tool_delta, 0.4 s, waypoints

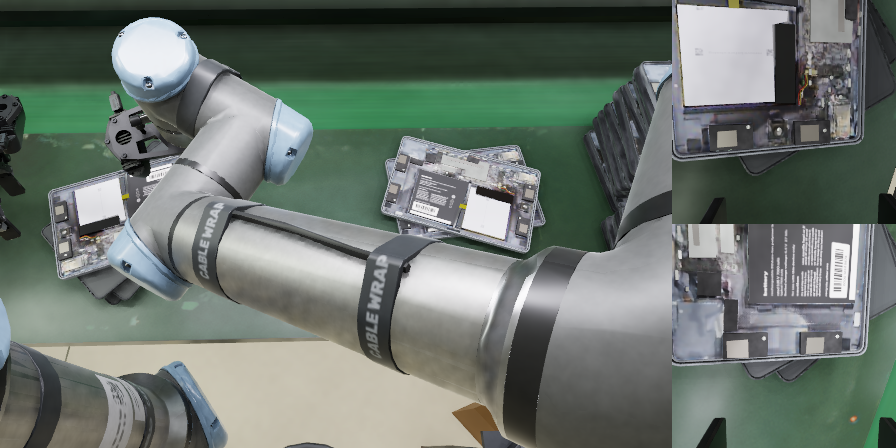R -189 630 390, -8 97 24, -33 -25 91, 87. L -464 627 296, 9 97 -24, 32 -26 -91, 87. Camera 747, 1 91 41, 100 -1 0

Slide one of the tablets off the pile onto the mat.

R504492525501500501444 L497493528501500500451
